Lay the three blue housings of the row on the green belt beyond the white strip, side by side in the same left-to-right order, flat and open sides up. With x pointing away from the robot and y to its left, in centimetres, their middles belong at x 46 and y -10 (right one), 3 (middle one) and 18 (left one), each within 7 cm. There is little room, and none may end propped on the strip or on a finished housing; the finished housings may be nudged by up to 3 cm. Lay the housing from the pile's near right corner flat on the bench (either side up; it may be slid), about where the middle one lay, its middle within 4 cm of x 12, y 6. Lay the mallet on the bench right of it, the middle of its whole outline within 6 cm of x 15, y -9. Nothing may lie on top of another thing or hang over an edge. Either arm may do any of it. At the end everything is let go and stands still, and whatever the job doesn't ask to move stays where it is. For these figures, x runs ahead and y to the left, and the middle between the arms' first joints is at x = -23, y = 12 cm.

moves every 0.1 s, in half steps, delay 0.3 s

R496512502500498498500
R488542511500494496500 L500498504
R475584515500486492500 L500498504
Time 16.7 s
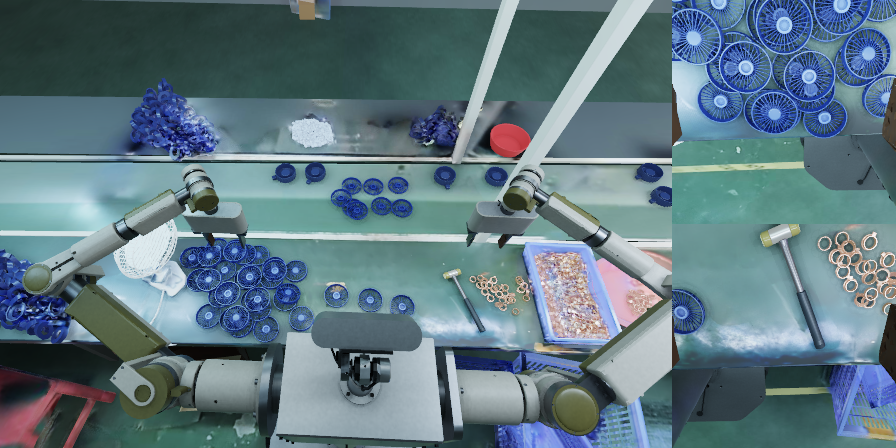C557 R607733383500600501600500494084 L421733384500600500600500494084

R456622512500478490500
R438650503500472492500
R419664490500466494500
R403666470498462498500
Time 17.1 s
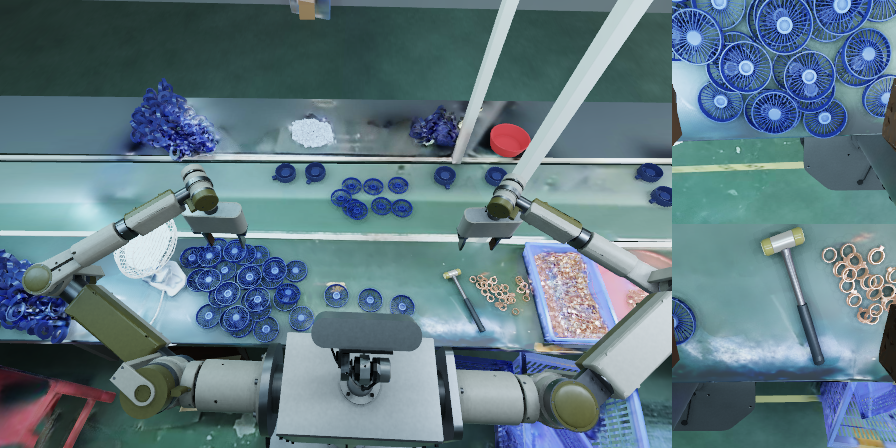C557 R601748387505600503600495504084 L421733384500600500600500494084

R390656453498462504500
R387638439498464510500
R397612435499468512500
R417580444498476510500
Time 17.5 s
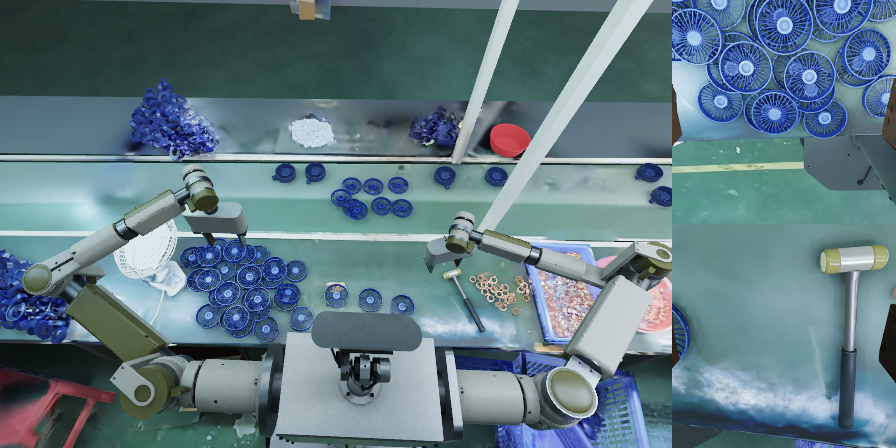C557 R581781383505600506595493529084 L420733384500600500600500494084

R450546462498486506500
R483516485
R500504498
R504500504
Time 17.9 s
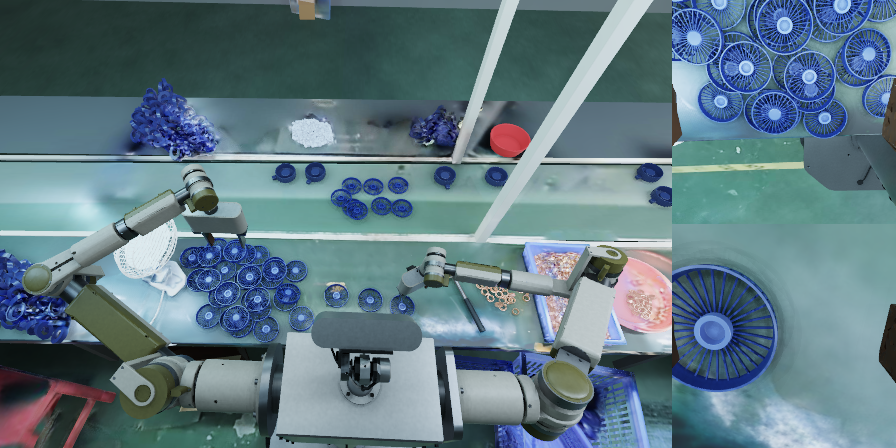C557 R563799371496600506589501546084 L420733384500600500600500494084

R504500502
R504500502
R504500502
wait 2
R506510498500500500460
R510522496500500500460
R514526493500500500462
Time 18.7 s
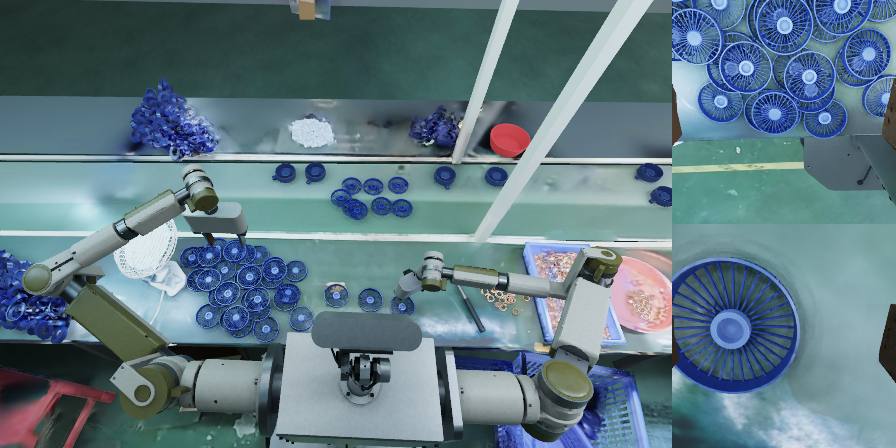C557 R563799371496600506588501547084 L420733384500600500600500494084

R514526491500502500478
R514526491500502500490
R512526491
R508528496
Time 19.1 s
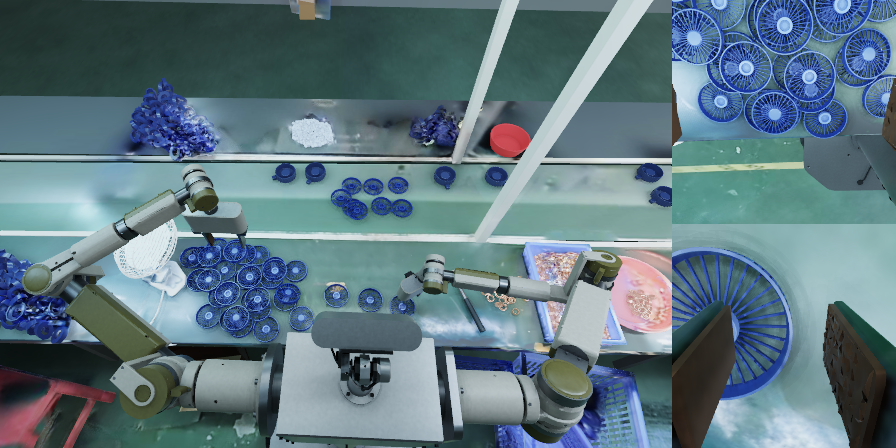C557 R565804370496600506588500547030 L420733384500600500600500494084

R502530498
R500530498
R500518498500500500473
R500506498500500500473
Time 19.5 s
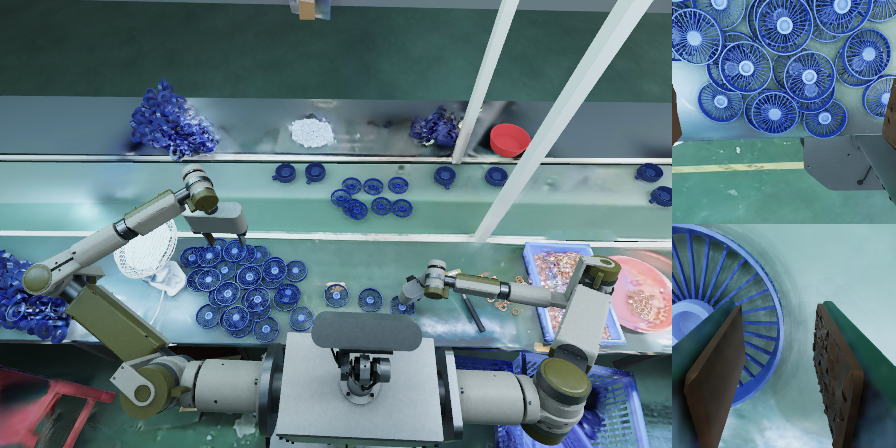C557 R567809369496600507589500546028 L420733384500600500600500494084

R500500500500500500493
hold
hold
hold
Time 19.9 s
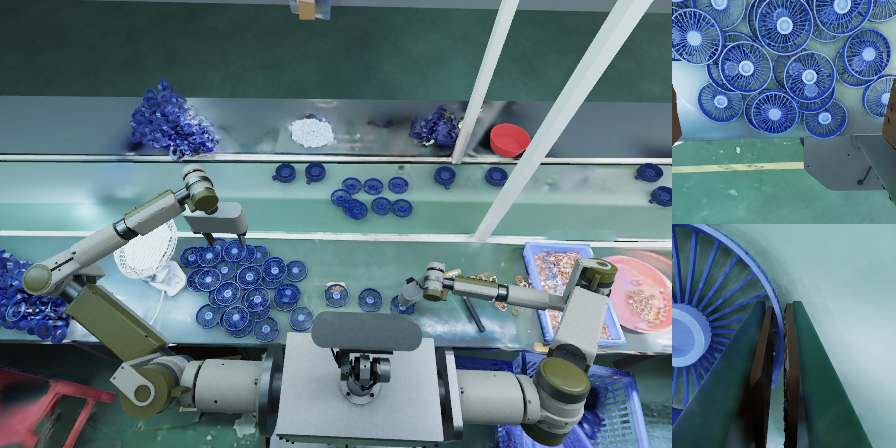C557 R567811369496600507589500546004 L420733384500600500600500494084

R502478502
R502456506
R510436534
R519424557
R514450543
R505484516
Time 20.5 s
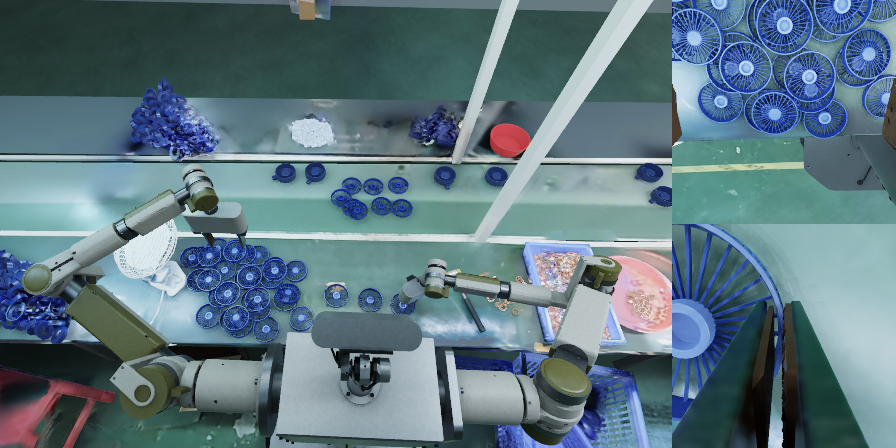C557 R567804371495600505588501547000 L420733384500600500600500494084

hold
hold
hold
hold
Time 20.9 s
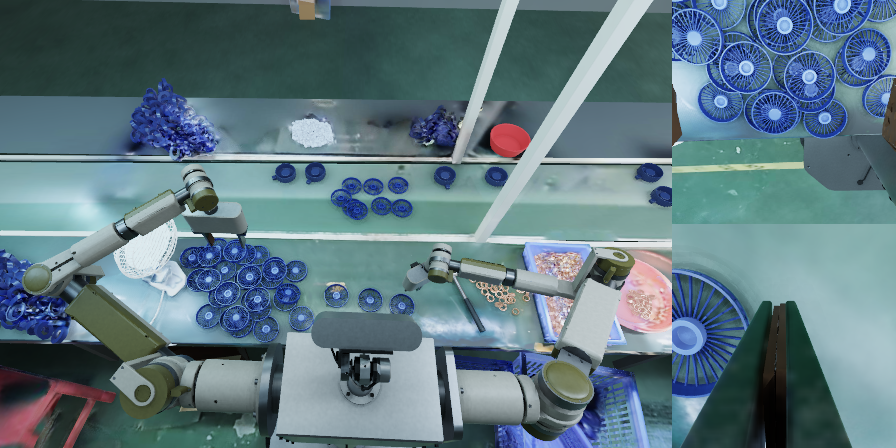C557 R569798377496600507589500546000 L420733384500600500600500494084

hold
R498510492500500500526
R493518486500500500526
R493522482500500500512
R495524482
R495524482
R493524482
R493522480
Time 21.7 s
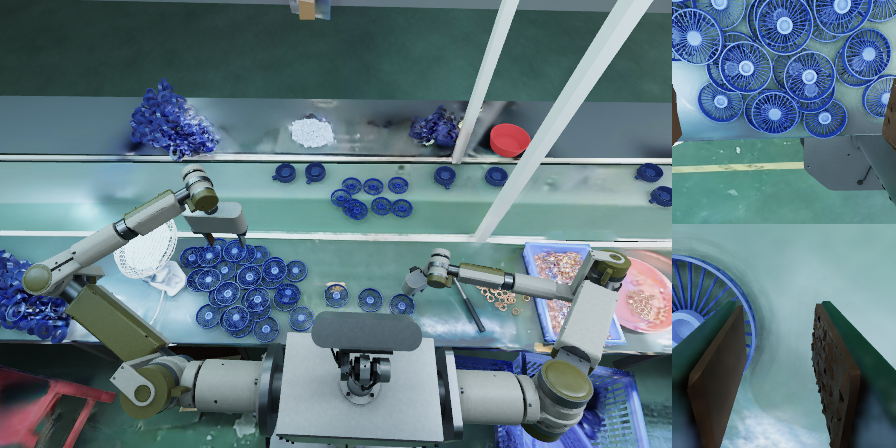C557 R568802374496600507589500546026 L420733384500600500600500494084

R493522482
R496524490
R498528496
R500530498
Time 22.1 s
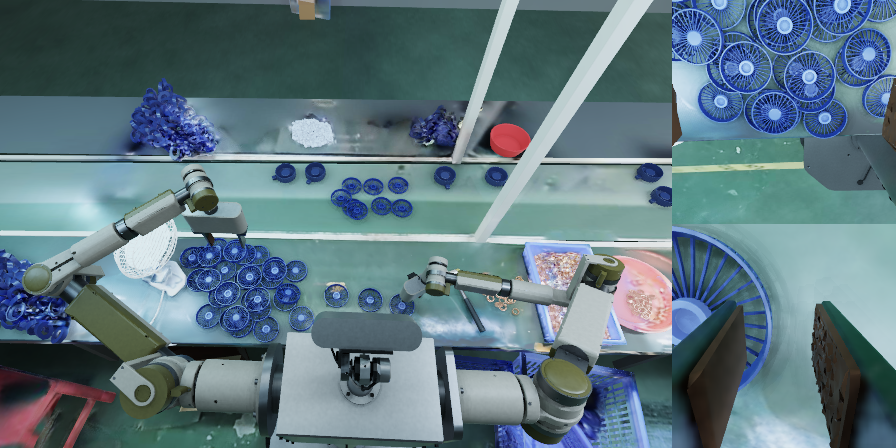C557 R567807370496600507589500546026 L420733384500600500600500494084

R500518498500500500474
R500504498500500500474
R500500500500500500493
hold
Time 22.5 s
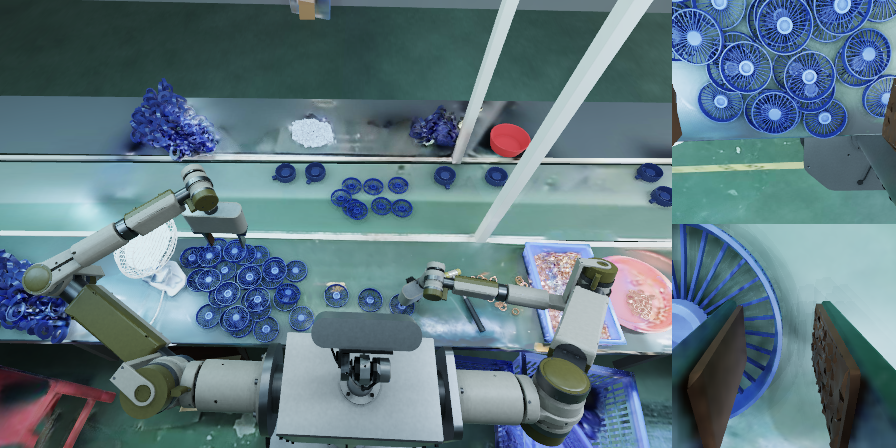C557 R567811370496600507589500546007 L420733384500600500600500494084

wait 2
R500478502
R502456506
R510434534
R521424557
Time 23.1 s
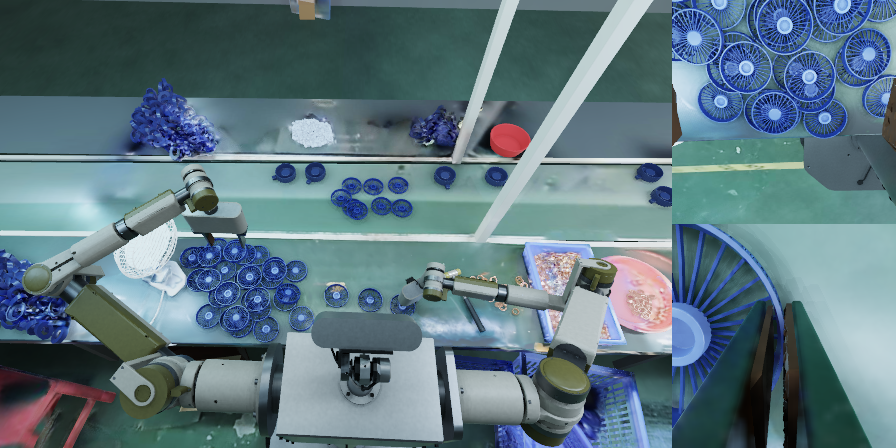C557 R566810370496600507588500547004 L420733384500600500600500494084

R514452543
R505484516
hold
hold
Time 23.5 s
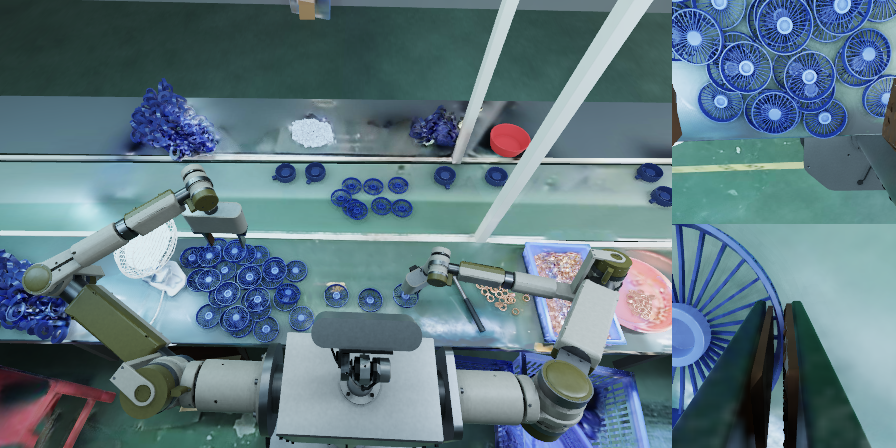C557 R569798377496600507589500546003 L420733384500600500600500494084

hold
R500502506498502500498
R505506526498510500498
R510512554500520498498
R515516577500530496498
R518516593498536498498
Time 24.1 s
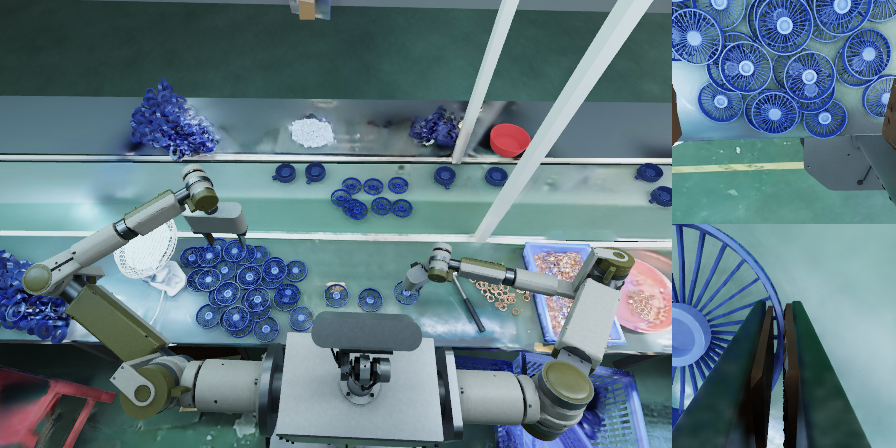C557 R570799379496600506590501544003 L420733384500600500600500494084

R525516607498542498498
R529514615500548498498
R531510615500550498498
R535506613500550500498
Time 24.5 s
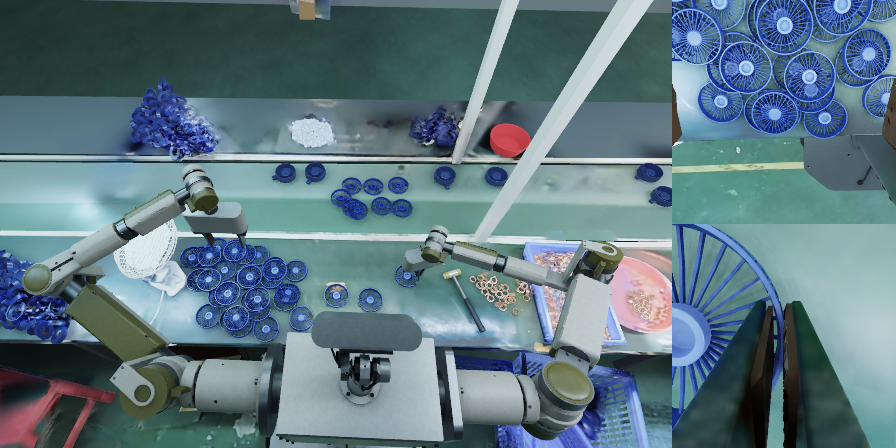C557 R574802398500600505598499519003 L420733384500600500600500494084

R537502608502550500498
R540498598502550500498
R538494586502546500498
R535492573502540502498
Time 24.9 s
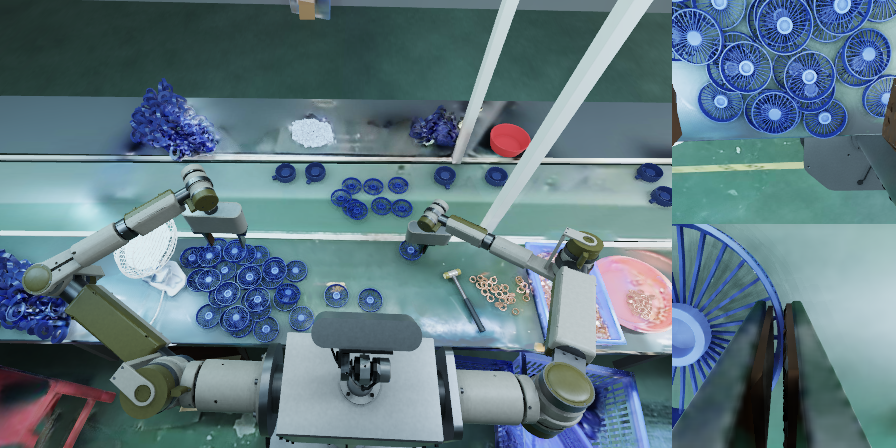C557 R582804422503600505598498481003 L420733384500600500600500494084

R527492557504532502498
R520492539502524500498
R511496522500514500498
R502498510
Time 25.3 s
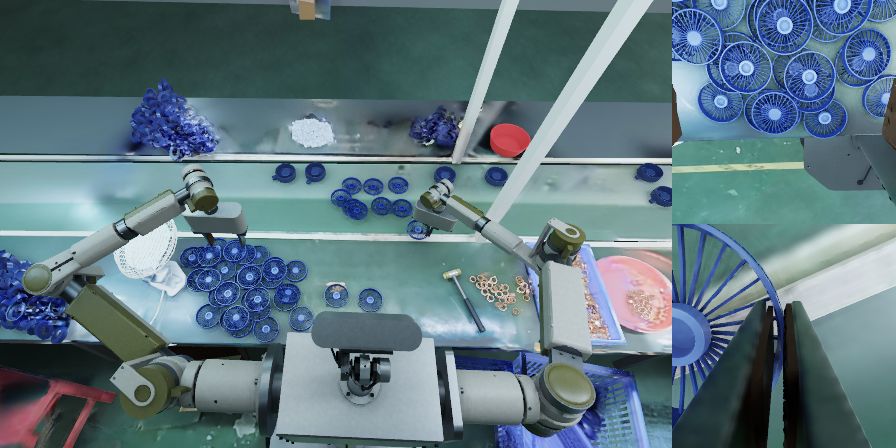C557 R590803437504600506588500452003 L420733384500600500600500494084

hold
hold
hold
hold
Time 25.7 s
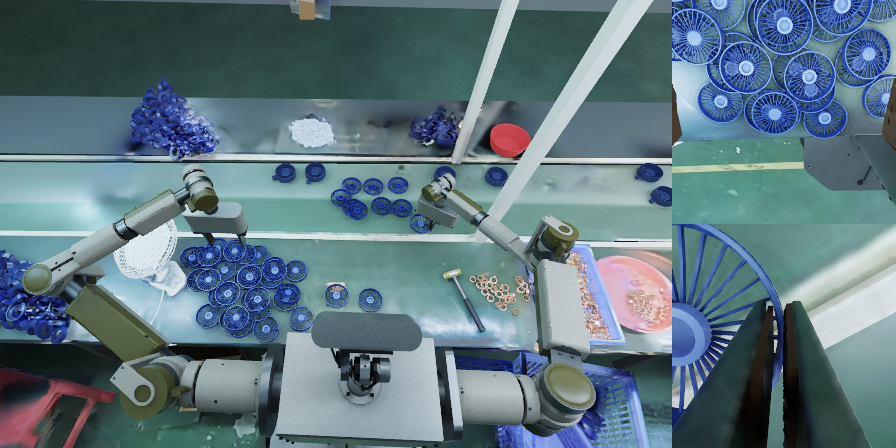C557 R591803440504600506585500447003 L420733384500600500600500494084

R502508508
R501516516
R499520520
R499522520
R499522518
R499516512
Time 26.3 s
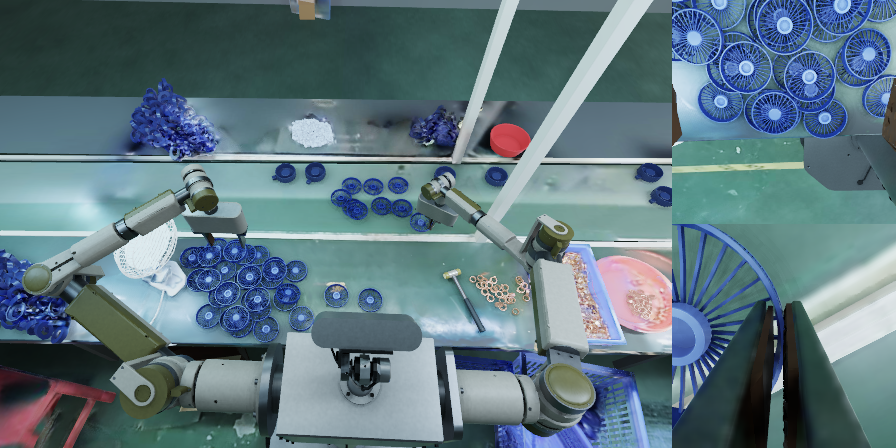C557 R592805443504600506585500447003 L420733384500600500600500494084

R498518506
R498526502
R498530498
R500524498
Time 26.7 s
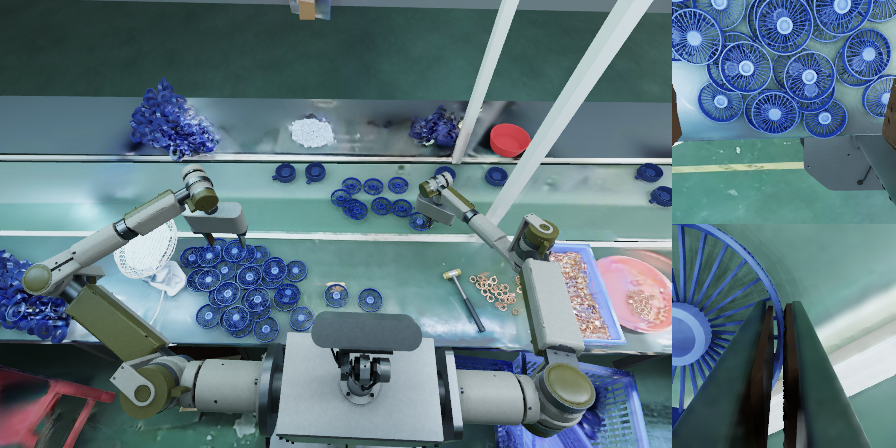C557 R592809446504600506585500447003 L420733384500600500600500494084

R500512498500500500516
R500502500500500500516
R500500500500500500507
hold
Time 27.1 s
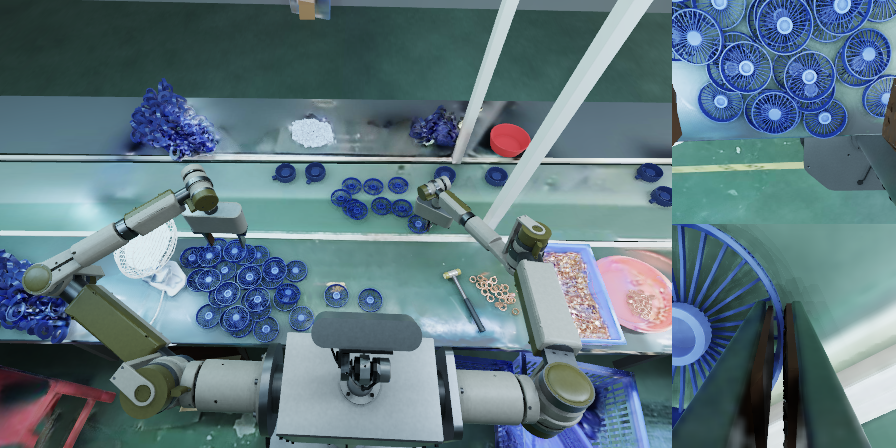C557 R592813446504600506585500447011 L420733384500600500600500494084

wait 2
R498478498
R498456496
R483434475502500500508
R468422453502500500508
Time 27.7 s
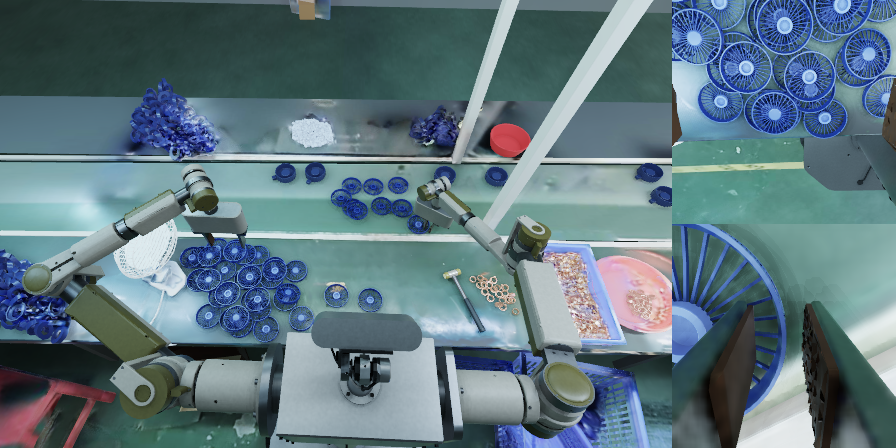C557 R591812446504600506585500447019 L420733384500600500600500494084

R466418445
R466416447
R481450471
R498484494
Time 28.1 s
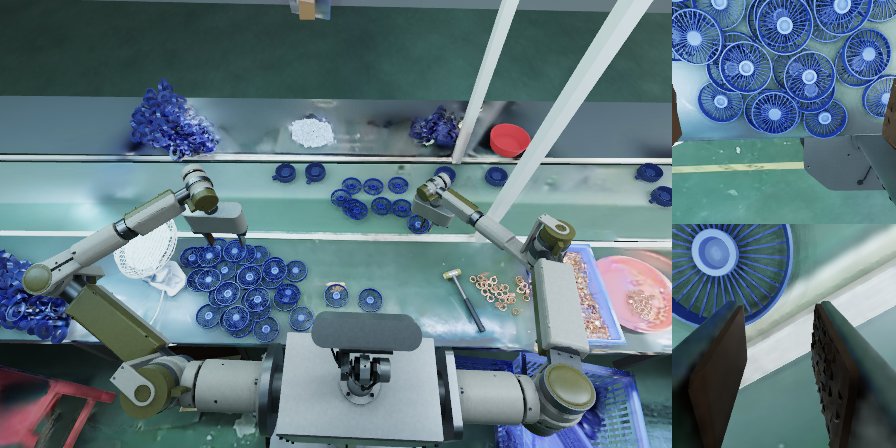C557 R585797437504600506584500447026 L420733384500600500600500494084

hold
hold
hold
R494506492498498498500
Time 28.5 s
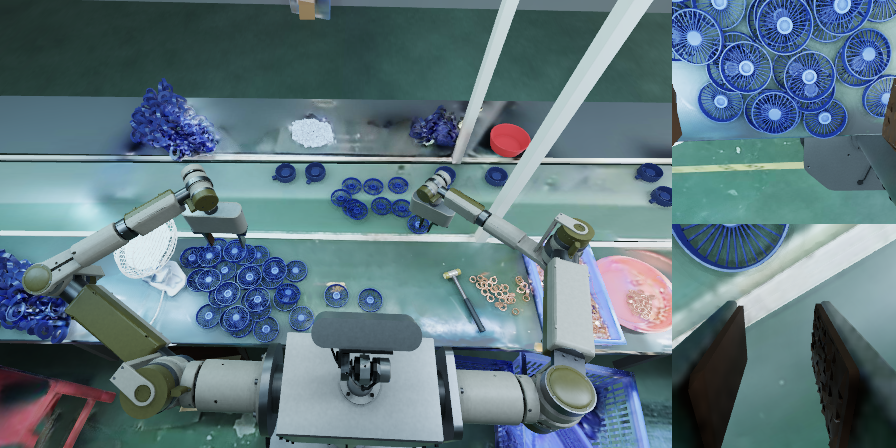C557 R582791433504600507585500447026 L420733384500600500600500494084

R479520471498492496500
R457536442500482492500
R438546417499474488500
R425550395501470488500
R413548380504468490500
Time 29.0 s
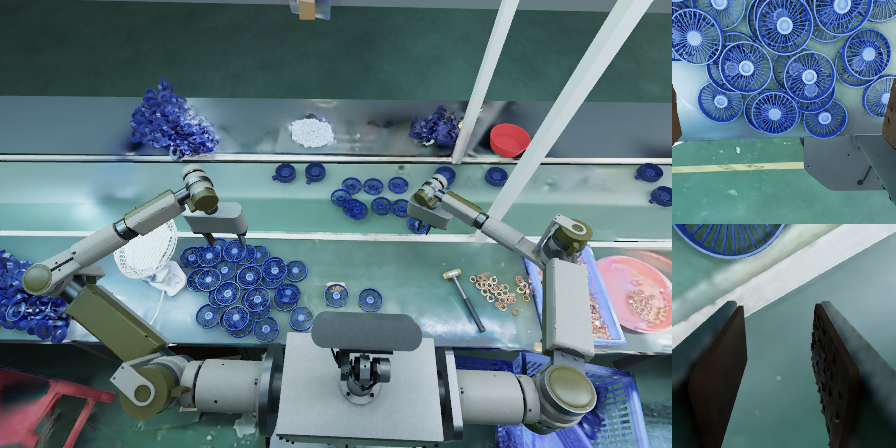C557 R578794428507600507588497452026 L420733384500600500600500494084

R406538370508466494500
R404524366510466500500
R408508368510468506500
R417494380510472508500
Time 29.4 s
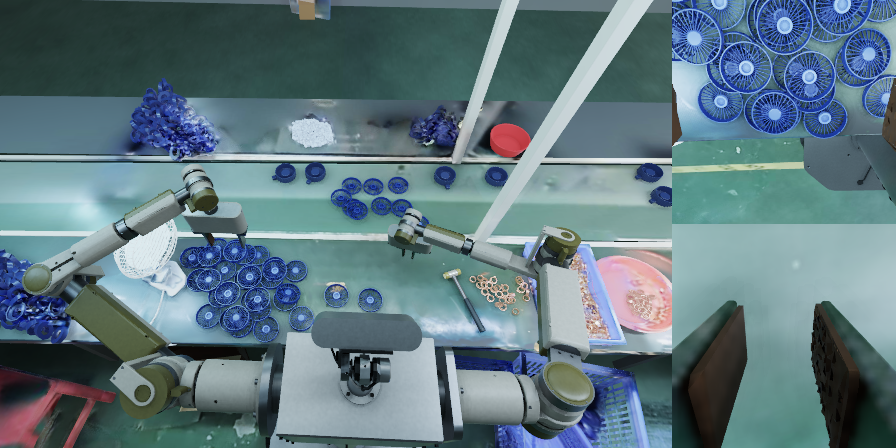C557 R561803404513598513596491473026 L420733384500600500600500494084

R431486397510478510500
R448486420506484510500
R470490449502490506500
R489496480
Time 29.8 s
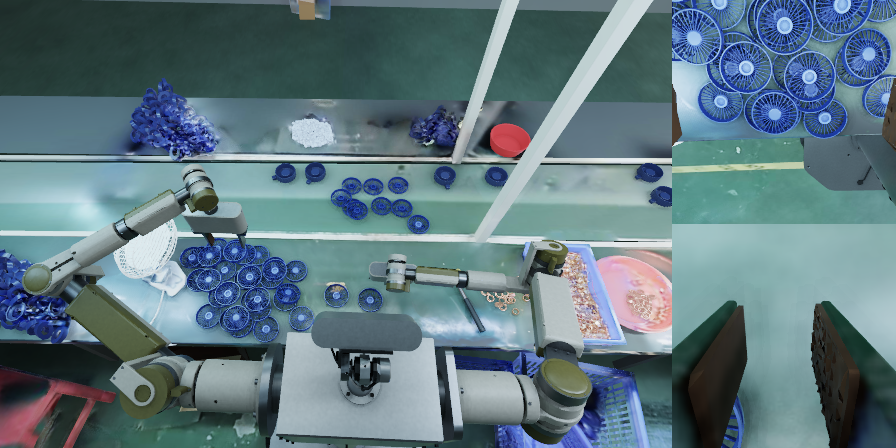C557 R544802379504597523600498492026 L420733384500600500600500494084

R498498496
hold
hold
hold
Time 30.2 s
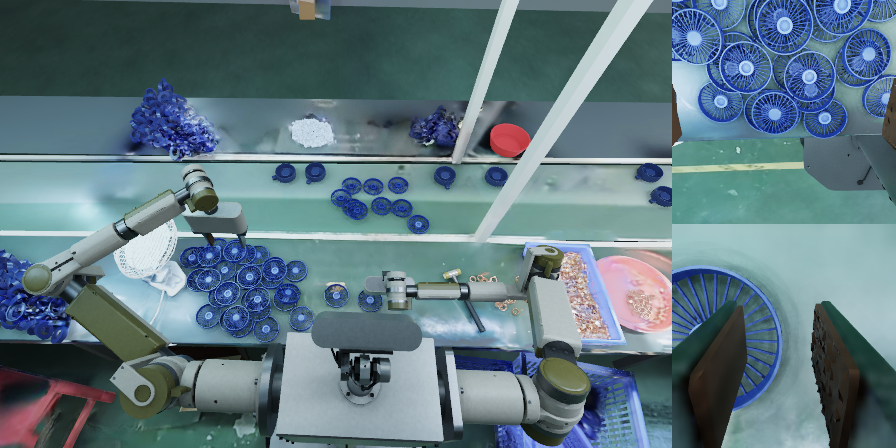C557 R540801373501597524600500497026 L420733384500600500600500494084

R500512496
R500524490
R499528486
R499526486
R500518490
R500520496
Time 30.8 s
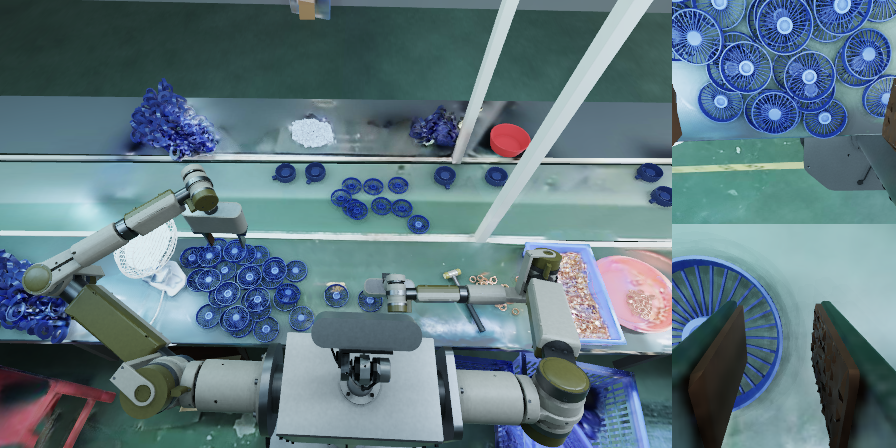C557 R540804372501597524600500496026 L420733384500600500600500494084

R500526500
R500530500
R500518498
R500506498500500500474
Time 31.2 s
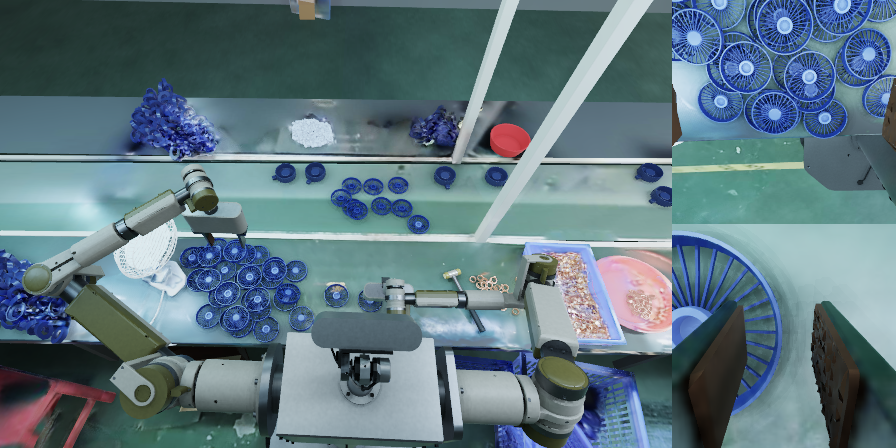C557 R540809371501597524600500496026 L420733384500600500600500494084

R500500500500500500474
R500500500500500500493
hold
hold
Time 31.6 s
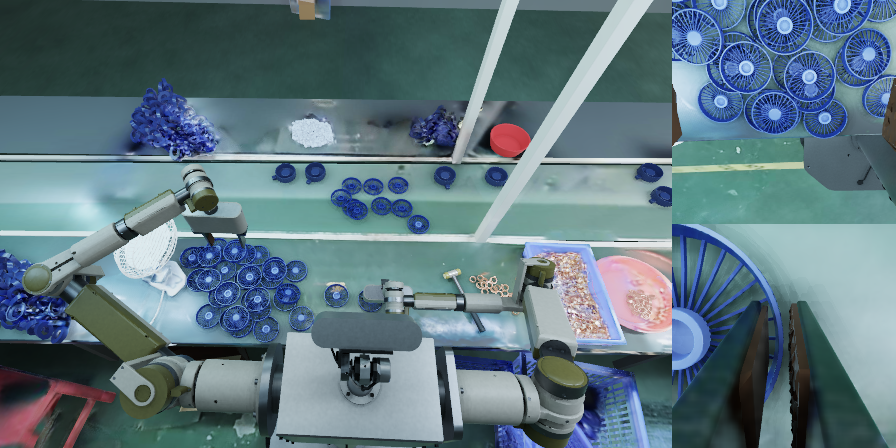C557 R540811371501597524600500496004 L420733384500600500600500494084

hold
R500478502
R500456506
R506434536
R509424560
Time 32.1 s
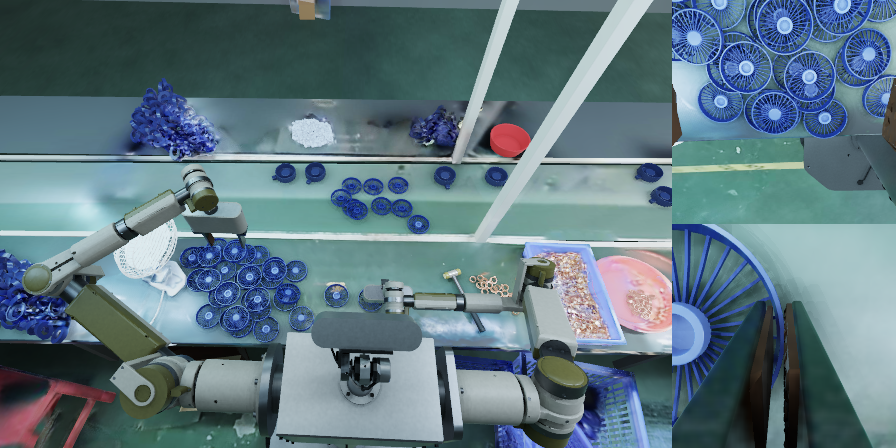C557 R540810370501597524600500496004 L420733384500600500600500494084

R506450546
R503484518
hold
hold
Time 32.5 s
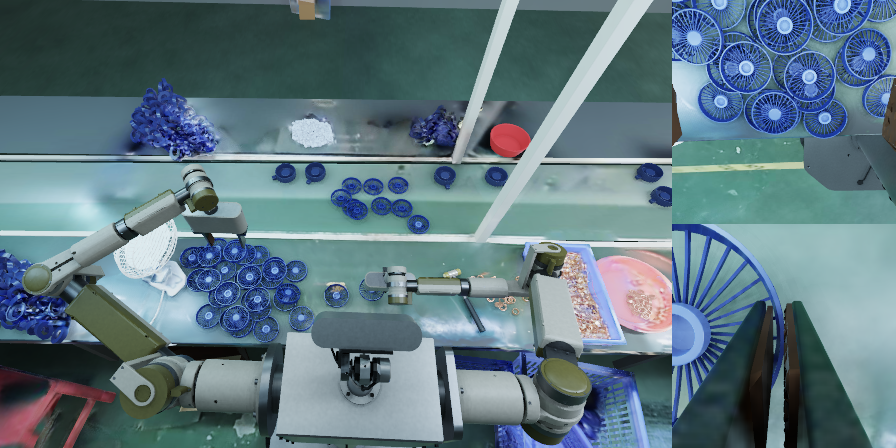C557 R541797378501597525600500496004 L420733384500600500600500494084

hold
R500502506
R499508522
R498514546498500498497
R499518568496500496497
R500520588496498496498
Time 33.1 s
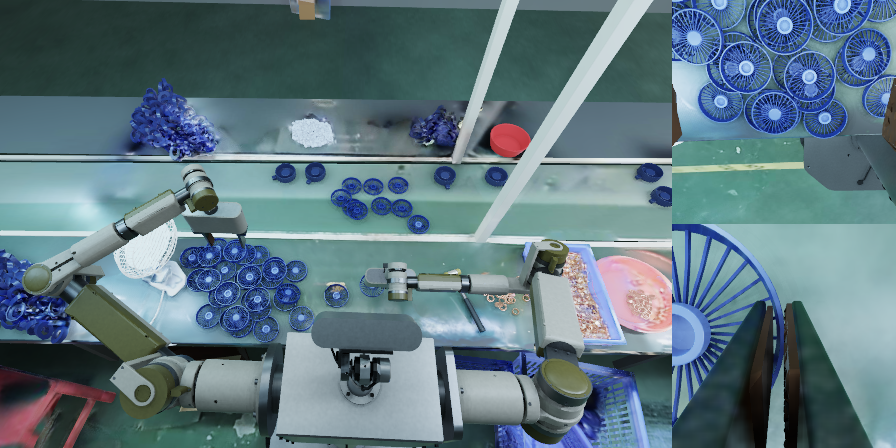C557 R541798380501597524600500496004 L420733384500600500600500494084

R505520602
R507518612498500498497
R511514620
R515506623
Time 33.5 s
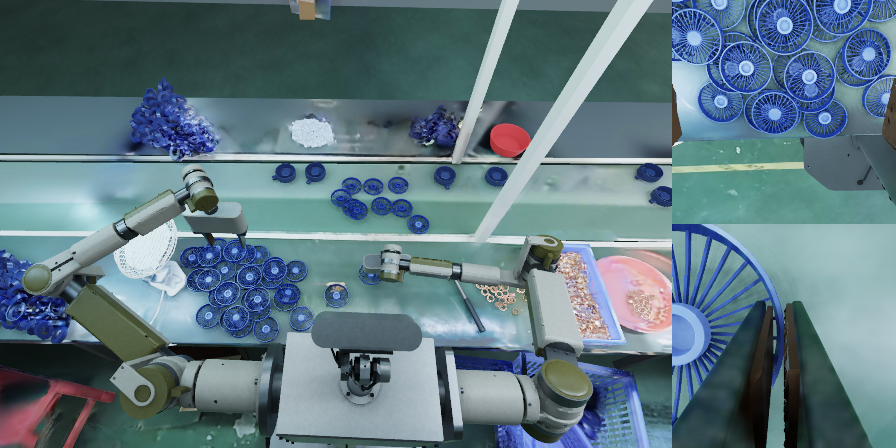C557 R541803398503598522600498498004 L420733384500600500600500494084

R519500619500502502497
R525494613502504502498
R527490605504504502497
R526488591504502504497
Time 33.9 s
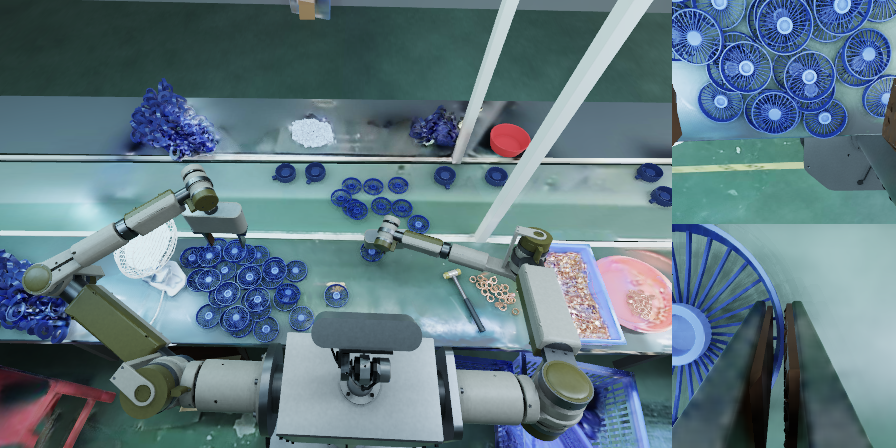C557 R545805423503598521600498498004 L420733384500600500600500494084

R523486575504502504497
R518486555
R509490532502500500497
R503496512
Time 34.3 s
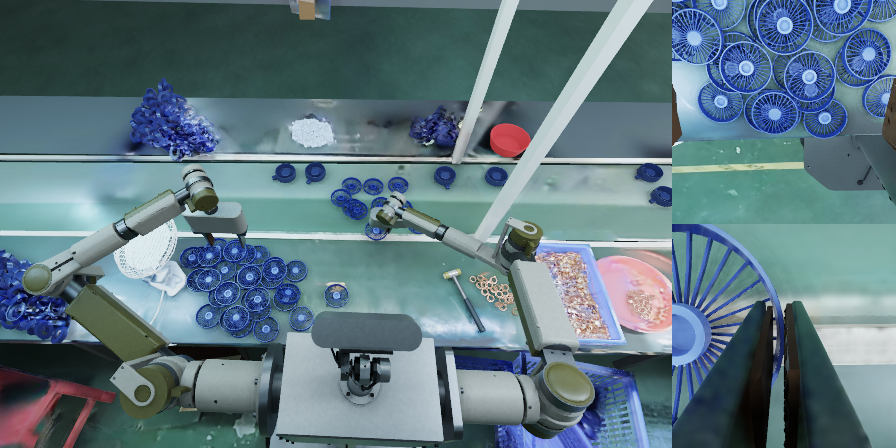C557 R551803442501597523600500496004 L420733384500600500600500494084

hold
hold
hold
hold
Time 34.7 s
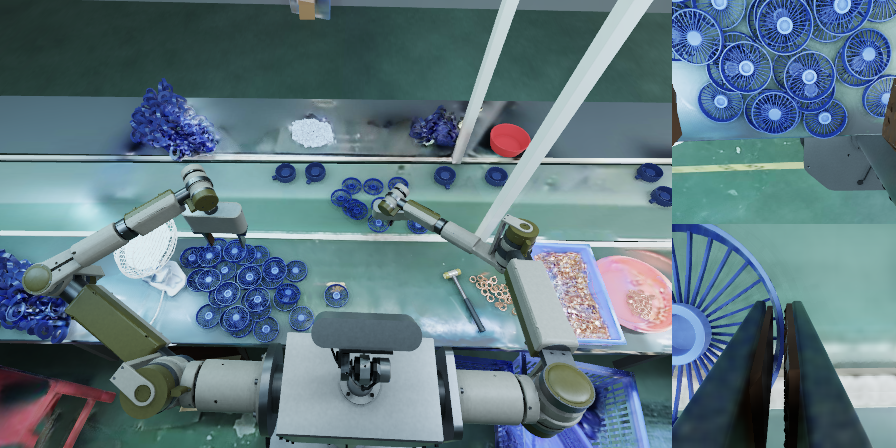C557 R552802446501597524600500496004 L420733384500600500600500494084

R500508508
R501518516
R499522518
R499522516
R499522516
R498514510
R498516502
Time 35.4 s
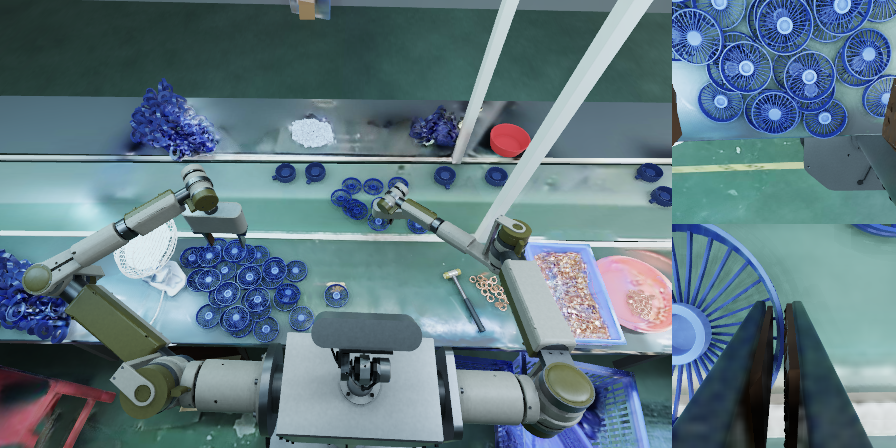C557 R552806450501597524600500496004 L420733384500600500600500494084

R500524500
R500530498
R500524498
R500512500500500500515
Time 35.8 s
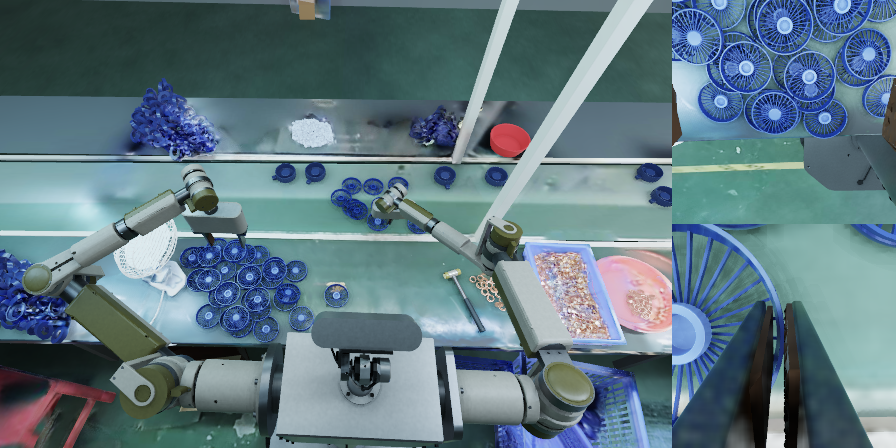C557 R552810452501597524600500496004 L420733384500600500600500494084

R500504500500500500515
R498500500500500500507
R500500500
hold
